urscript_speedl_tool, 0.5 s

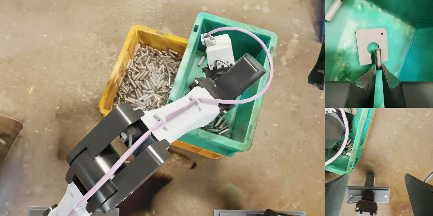R 283 396 166, -1 89 46, 100 1 1, 87. L 170 694 270, 21 72 66, 94 -33 6, 9. Camera 907, -1 96 27, 100 1 0

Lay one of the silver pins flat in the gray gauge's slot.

speedl(in_tool([0.000, 0.000, 0.000, 0.00, 0.00, 0.00]), a=5) # right
rq_move(0) # right
speedl(in_tool([-0.006, -0.004, 0.007, -0.01, 0.00, -0.01]), a=5) # left
rq_move(243) # left
